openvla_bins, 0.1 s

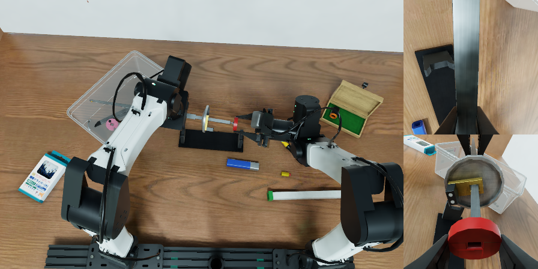R 105 -27 853, -94 -15 30, 17 -98 5, 38. L -66 -58 866, 10 9 99, 17 -98 7, 14. Camera 933, 2 -41 -91

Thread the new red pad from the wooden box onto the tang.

128 128 128 127 128 128 69 128 128 128 128 128 128 0
